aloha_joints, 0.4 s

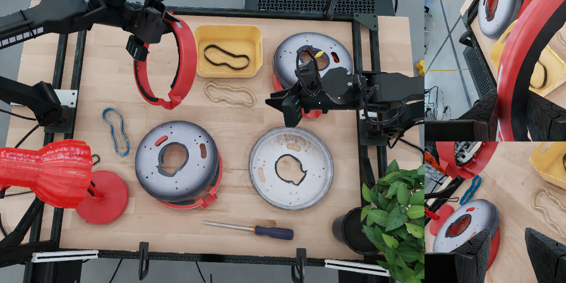R joints 1 59 36 -9 8 48, 19 -130 202, 14 84 -52, 67 -47 -58, 30. L joints 33 75 64 -28 12 69, 177 118 261, 23 -75 -63, -65 37 -67, 18. Camera -273 17 1012, 22 0 -98, 3 -100 1
[0.571, 1.316, 1.112, -0.492, 0.215, 1.199, 0.23, 0.011, 1.025, 0.626, -0.158, 0.140, 0.839, 0.37]

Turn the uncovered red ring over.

[0.439, 1.222, 0.983, 0.009, 0.255, 1.020, 0.00, -0.006, 1.056, 0.538, 0.169, 0.228, 1.216, 0.37]
